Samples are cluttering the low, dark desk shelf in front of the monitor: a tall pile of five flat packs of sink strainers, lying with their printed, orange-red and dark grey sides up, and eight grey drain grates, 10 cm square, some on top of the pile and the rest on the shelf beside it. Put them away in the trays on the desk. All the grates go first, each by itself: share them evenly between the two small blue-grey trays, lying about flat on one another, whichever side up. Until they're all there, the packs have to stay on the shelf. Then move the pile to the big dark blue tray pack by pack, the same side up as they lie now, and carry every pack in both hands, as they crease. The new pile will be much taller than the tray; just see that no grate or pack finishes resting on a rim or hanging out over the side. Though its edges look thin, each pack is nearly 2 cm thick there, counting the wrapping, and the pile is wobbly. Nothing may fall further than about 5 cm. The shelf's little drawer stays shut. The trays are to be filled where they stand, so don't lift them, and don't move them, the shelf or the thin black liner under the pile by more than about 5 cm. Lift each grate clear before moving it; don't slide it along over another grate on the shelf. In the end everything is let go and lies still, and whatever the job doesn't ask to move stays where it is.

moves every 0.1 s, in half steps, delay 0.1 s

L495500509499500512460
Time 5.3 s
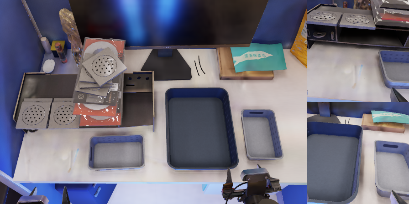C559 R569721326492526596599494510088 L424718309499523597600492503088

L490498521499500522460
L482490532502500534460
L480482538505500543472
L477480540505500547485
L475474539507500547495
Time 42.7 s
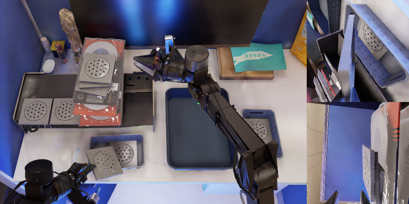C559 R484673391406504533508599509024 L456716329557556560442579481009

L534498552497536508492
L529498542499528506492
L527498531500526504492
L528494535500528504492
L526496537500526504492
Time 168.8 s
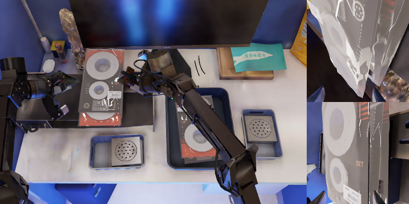C559 R476697386427557537564577509050 L437695388569552551436576509052

L496504498
L496504498
L496506496
L496506496
L496506498
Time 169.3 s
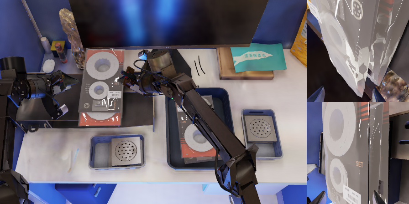C559 R476697386427557538564577509050 L437695388569552551436577508052

L498504498
hold
hold
hold
R487512509 L513508510502500502500
R478522514 L524518517
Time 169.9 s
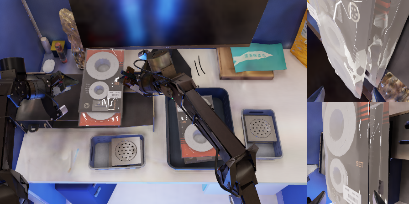C559 R475697387426556538563577509050 L437696388569552550437577508052

R479526510 L526520519
R483520506 L518520518
R485510508 L510516517
R487510507 L508512515
R490512501 L509510513
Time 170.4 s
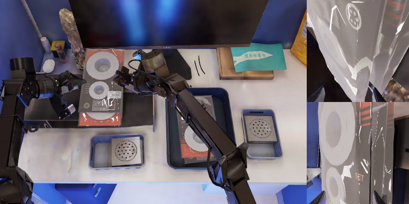C559 R471701390426556538563577510050 L442700391570552549436577509052

R492512501 L509506511
R492510501 L507506511
R492510501 L507508511
R492510501 L505508511
R492510501 L507508511
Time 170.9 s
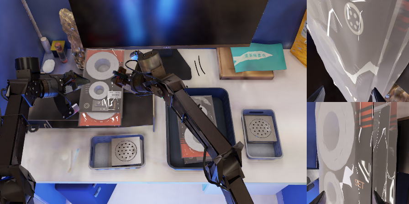C559 R468703391426556538563577509050 L444701392570552549436577509052

R492512501 L507508511
R494510497 L505506511
R498506496 L499504508
R500504496500498500494 L497502506502498500494
R500502498500500500494 L497500506502498500494
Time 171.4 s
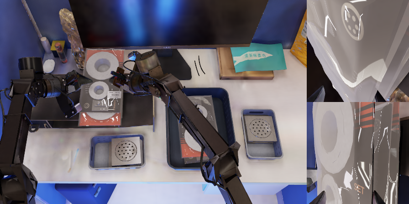C559 R467704391426556538563577509048 L445702393570552549436577509050

R500500496498500500488 L498500504500498500488
R502498496498500500488 L498500502500498500488
R500496496500498500488 L500500502500498500488
R498494498502498500488 L504498500500500500488
R496494498502498500488 L506496501502500500488
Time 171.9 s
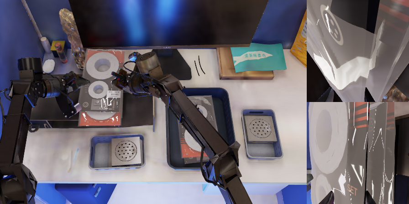C559 R468705391427557538564576508033 L444703393568553550436576507031

R496496498500498500488 L506494499502502498488
R496498496500498500488 L506496499502502500488
R494500497502498502488 L504498498500502502488
R494502497502498502494 L504498498500500502494
R496500498500498500494 L506496499500502500494
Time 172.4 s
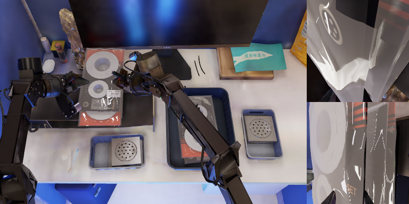C559 R468705391426556538563577509030 L444703394568553551435576507029

R496500496500498498494 L506498499500502498494
R496500496500498500504 L504500498500502498504
R496504498 L504502498
R496502498 L504500498
R496500498 L504498498
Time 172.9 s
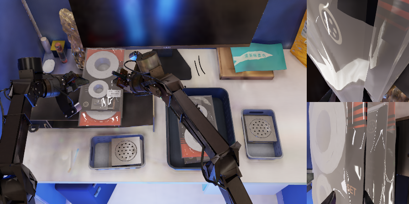C559 R468704391427557538564577509030 L444703394568553551436576507029

R496500498 L504498498
R496500498 L504498498
R496500498 L504498498
R496500498 L504498498
R496500498
R496500498
R496500498
R496500498
R494484495 L508484497
R493468493 L513468493
R514466485 L532466486
R535472478 L551472480
R557480474 L573480478
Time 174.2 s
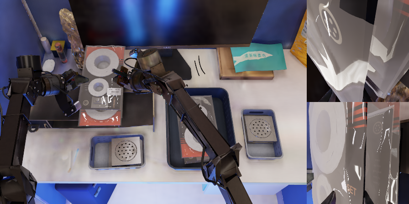C559 R471700390427557538564576508030 L447699392568553550436577507029

R565484477500498500500 L583484479502500500500
R550490484 L568490486
R550492484 L566490487502498500500
R559494479502498502500 L575492482
R553492480 L568490486
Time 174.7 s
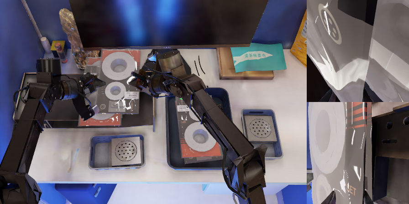C559 R487699385427558537564576507030 L463698387568554550435576506029

R552488482 L568488488
R557490478500496500500 L572492484500498498500
R553492480 L566492485
R553492478 L568492484
R559494475 L573494482
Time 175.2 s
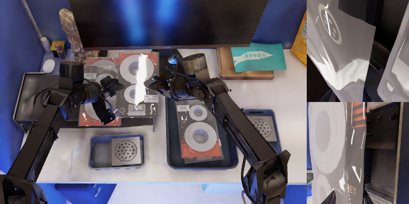C559 R501698382427558536564576508030 L477697383567554551435576505029

R553494478 L566492485
R553492478500494500500 L566492485502496498500
R559494475 L571492482
R553494474 L566494485
R553494474 L566494483
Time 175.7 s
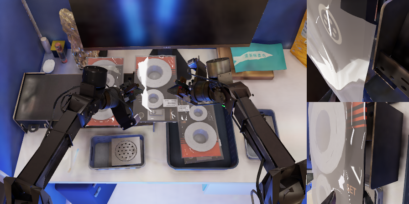C559 R517697377427558536564576509030 L493696379567554551435576504029

R558494472 L571494482500498498500
R553494474 L564494485
R553506476498494502500 L564504485
R557518476 L570518486500498498500
R545518479 L557518491
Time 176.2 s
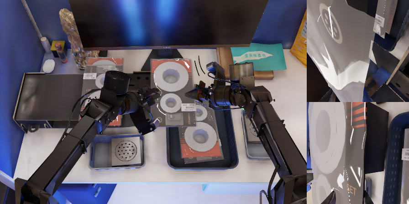C559 R530698373425557534563577510030 L506696374566554552435576503029

R537530480 L549530494
R536546482 L549546494
R534542484498496500500 L545542495502498496500
R532542486 L545542497
R536548484 L547548495
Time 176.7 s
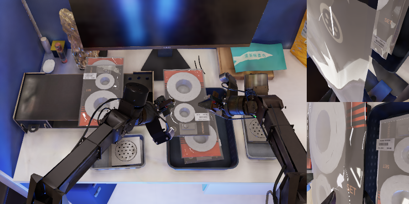C559 R539707371426558534564576510030 L515706371566555552435576502029

R532546484 L543546497
R528542487498496502500 L540542499502496498500
R525538489 L536538498
R526538487498496502500 L536538498
R520532486 L530532499
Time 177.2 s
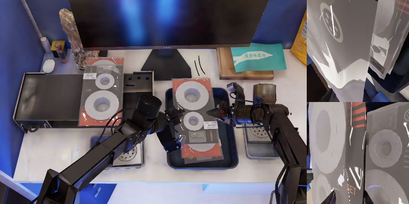C559 R547718368426558533564576510030 L523717369566555552435576501029

R509516489 L520516502
R505514491 L516514502
R507514491496496504500 L518514504
R509516489496496504500 L520516502
R508514487496498504500 L518514502
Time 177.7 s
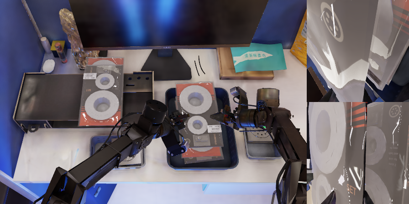C559 R550722368426559533565576511030 L526721368565555552435576501029

R505512489 L516512502
R505512489496498504500 L516512502502498498500
R505512489496498504500 L516512502
R503510488496498504500 L514510502
R501506490496498504500 L510506503
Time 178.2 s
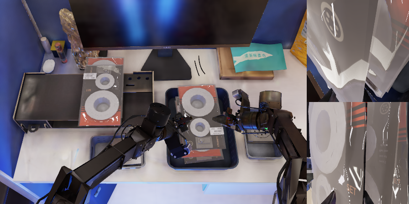C559 R552725367426559533565575511030 L528723368565555552435576501029

R499502492496498504500 L507502505
R497502492496498504500 L507500505
R497500492496498504500 L507500505
R497500492496498504500 L507500505
R497500490494498503500 L506500505
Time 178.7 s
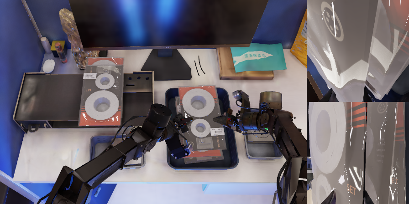C559 R553725367426559532565575512030 L529724368565555552435576501029

R495498489494498503500 L504498504
R493498489494500503500 L504498504
R493500489496500504500 L502498504
R493500491496500504500 L502498504
R493498491494500503500 L502496504
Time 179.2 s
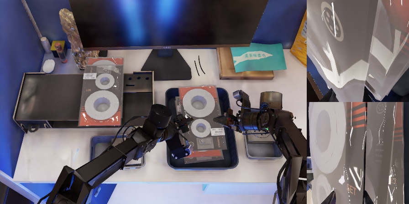C559 R553726367426559532565575512030 L529724368565555552435576501029

R493496491494498503500 L502496504
R493498489494498503500 L504496504
R493498489493500505500 L502496504
R493498489495500506500 L502498504
R493498489495498506500 L502498504
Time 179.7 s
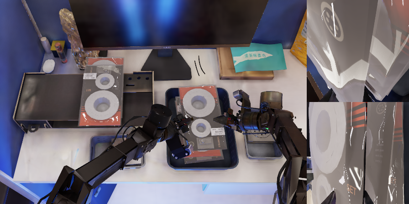C559 R553726367426559532565575512030 L529725368565555552435576501029

R493496491496498504500 L502496504
R493496491496498504500 L502496504
R493496491495498506500 L502496504
R497512494495498506500 L500510498
R498526496497496508500 L499524492504496500500
R499530494497496508500 L499528494
R500522496499498506500 L500520496
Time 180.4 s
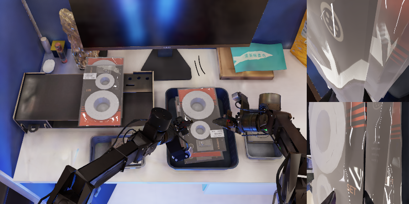C559 R553730367424558530564576512030 L528729366564555554435576500029

R500508500 L502506500
hold
R502500498498502504514 L502500500502500498514
R502500498498502504508 L502498500500500498508
hold
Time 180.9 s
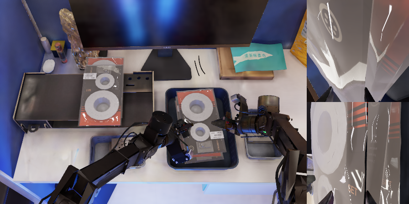C559 R551730366422555530561578515040 L532729364567553552436577503039

R514506502496504498500 L480504520500492502500
R514506502496504498500 L477504522502492504500
R512506501496504496500 L480504520502490504500
R508502501498504496507 L486500515502492504507
R504498502498504496507 L498496504500496502507
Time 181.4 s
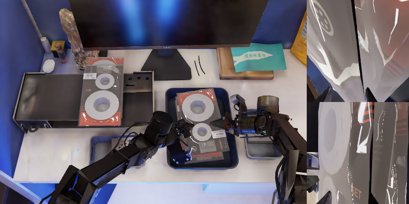C559 R551730366422555529561578513041 L530729366565553555435576502040

R510498503 L494498497
R520498502 L487504494
R526496503 L477502493
R530494503 L472490497
R530472497 L467466488
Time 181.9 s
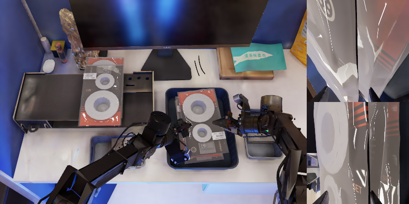C559 R555729367423556530561578512044 L526729366563554555435576501044

R531448490 L464446478
R514428487500498498505 L444432475498504500506
R493418489500498500505 L426432475496504502506
R462440496 L420450481496504502500
R442464499 L427464484496504502500
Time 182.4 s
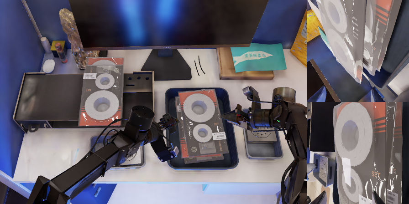C559 R556715365423556530562578512049 L512713363564553555436577501049

R433478504496502500500 L436474482494504503500
R436482511496504496500 L433472484494504503500
R434484513496506496500 L433468484496506502500
R434484515496506496500 L433472484496506502500
R434482517498506496500 L433476484494504501500
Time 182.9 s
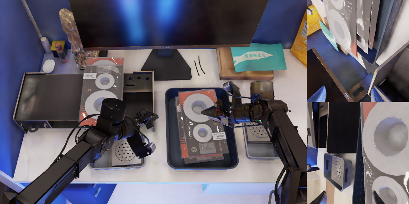C559 R538711366422557527561578510049 L496705362565554553436576501049

R434482517500506496500 L433478486494504501500
R434484517500506498500 L433480488494506501500
R433482518 L430484492494506501500
R431484520498506498500 L430484496496506500500
R431486518498506496500 L430486498496506500500
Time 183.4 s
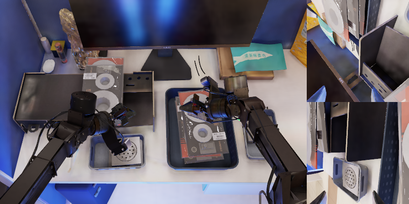C559 R520707368423558526561578509049 L479699362565556551435576499049

R432490516498506496500 L432486498496506500500
R433490518498506498500 L432488496496506500500
R433492518498506498500 L432488496494506499500
R431494518500506498500 L432490498494506499500
R429496520500506498500 L432494498494506499500
